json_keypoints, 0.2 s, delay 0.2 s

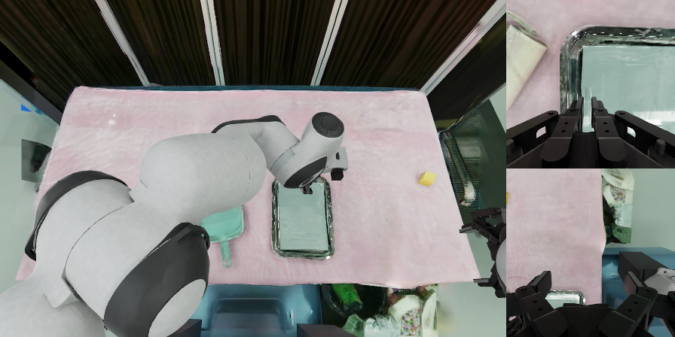R 266 -434 298, -2 1 -100, -100 -2 2, 85. L 499 -155 43, -2 0 -100, -100 -3 2, 9. Camera 195 -17 850, 39 2 -92, 4 -100 -1
{"right": {"points": [267.6, -435.1, 418.1, 318.1, -433.4, 297.3, 213.2, -435.3, 299.0]}, "left": {"points": [501.7, -155.3, 163.3, 485.1, -155.3, 43.6, 513.9, -154.4, 43.1]}}

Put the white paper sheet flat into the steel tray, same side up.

{"right": {"points": [267.5, -435.1, 418.1, 318.1, -433.4, 297.4, 213.2, -435.2, 299.0]}, "left": {"points": [506.6, -154.2, 167.3, 483.4, -153.9, 47.3, 529.4, -153.3, 47.2]}}
